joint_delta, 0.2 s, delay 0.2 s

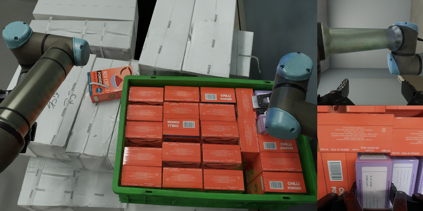R joints 82 -77 95 -113 -102 72, 590 -318 214, 4 -20 -98, 98 18 0, 54. L joints 91 -62 80 -17 -101 91, 306 399 342, -98 -20 0, 0 0 -100, 88. Camera 113 -30 1061, 48 10 -87, 21 -98 0

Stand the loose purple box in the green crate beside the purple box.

R500501503496500500465
